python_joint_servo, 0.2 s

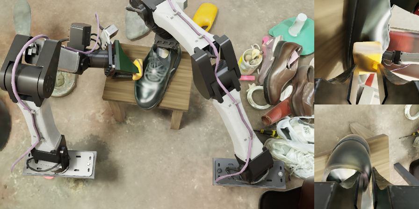R joints 37 143 127 -78 25 52, 379 -48 330, 20 -38 -90, -27 -91 32, 14. L joints -8 114 43 19 65 -37, 294 77 331, 14 -93 -34, -1 -34 94, 30. Camera -115 -15 1292, 30 2 -95, 5 -100 0
right.servo_j([0.654, 2.492, 2.215, -1.370, 0.440, 0.907])
right.gripper.move(0.014)
left.servo_j([-0.132, 1.982, 0.748, 0.324, 1.135, -0.652])
left.gripper.move(0.030)

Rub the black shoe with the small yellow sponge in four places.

right.servo_j([0.658, 2.487, 2.202, -1.355, 0.423, 0.892])
right.gripper.move(0.000)
left.servo_j([-0.137, 1.979, 0.750, 0.318, 1.158, -0.656])
left.gripper.move(0.018)
